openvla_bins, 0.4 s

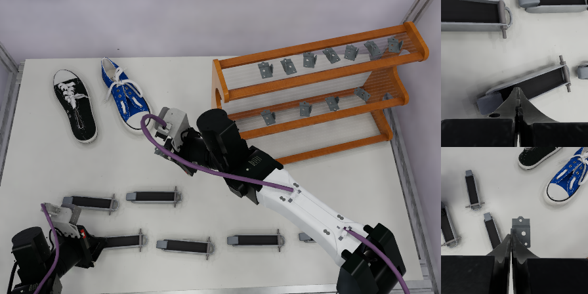R -120 16 847, -86 -13 50, 36 -85 39, 2. L -291 231 950, 41 -39 82, 90 1 -44, 0. Camera 1003, 4 -42 -91

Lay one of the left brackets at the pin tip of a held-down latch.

114 156 145 128 120 109 0 128 128 128 128 128 128 0
